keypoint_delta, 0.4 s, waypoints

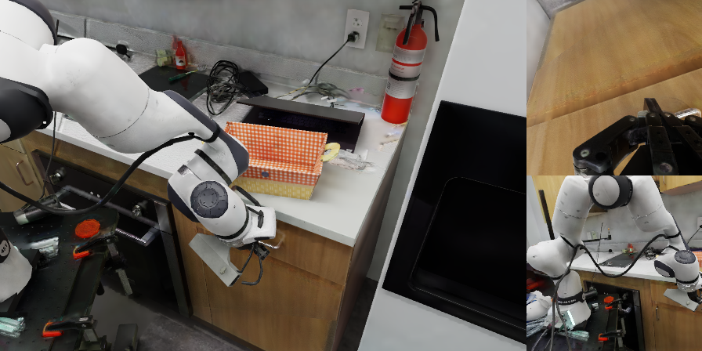R -19 760 666, 22 87 43, -69 -17 70, 0. Camera 836, 0 62 78, 100 0 0

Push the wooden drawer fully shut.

R508500508506498499500496506
